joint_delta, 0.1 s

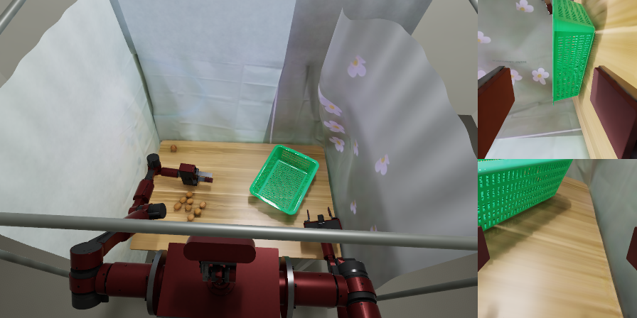R joints 71 -68 -83 -117 16 31 -9, 387 -422 103, 93 0 -37, 10 -96 25, 92. L joints -129 -98 78 -34 -74 95 -161, 542 118 102, -9 -100 0, 0 0 -100, 50. Camera -97 -39 1393, 51 1 -86, 5 -100 2

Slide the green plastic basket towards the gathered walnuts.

R505492504498500514519500 L499502501500501501504501
